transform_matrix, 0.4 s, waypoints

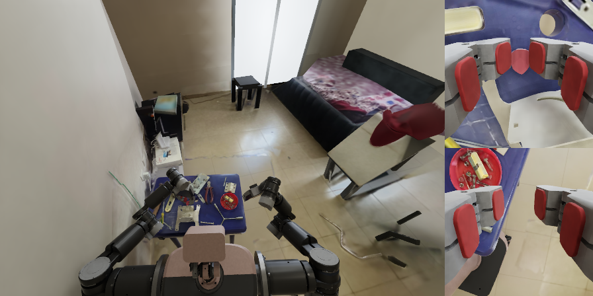R 455 -217 153, 32 13 -94, 35 -94 -1, 45. L 502 202 19, 8 -3 -100, -32 -95 0, 22. Camera -84 -58 1225, 67 0 -74, -3 -100 -3
right matrix: 0.880 0.354 0.316 0.455 0.329 -0.935 0.131 -0.217 0.342 -0.011 -0.940 0.153; gripper: 0.045
left matrix: 0.942 -0.325 0.083 0.502 -0.324 -0.946 -0.030 0.202 0.088 0.001 -0.996 0.019; gripper: 0.022

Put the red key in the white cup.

right matrix: 0.880 0.355 0.316 0.455 0.330 -0.935 0.131 -0.217 0.342 -0.011 -0.940 0.153; gripper: 0.046
left matrix: 0.943 -0.319 0.094 0.509 -0.318 -0.948 -0.033 0.205 0.100 0.001 -0.995 0.076
